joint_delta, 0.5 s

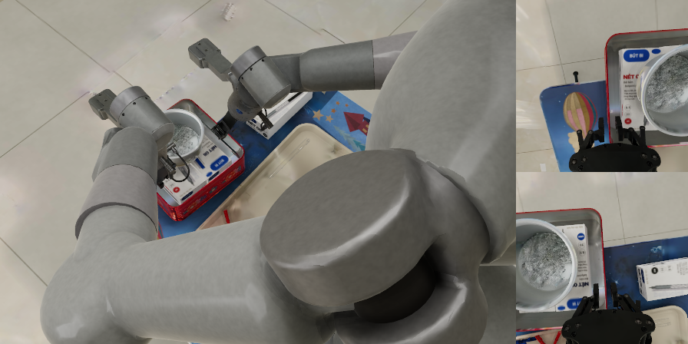R joints 21 7 -47 -68 73 35 -57, 442 -55 78, 37 -3 -93, -8 -100 0, 19. L joints -47 21 81 -62 -109 39 47, 452 130 79, 17 -1 -99, -6 -100 0, 18. Camera -33 368 1003, 34 -37 -86, -73 -68 0

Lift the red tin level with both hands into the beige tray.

R515495491540494489528501 L500480508542517500470501
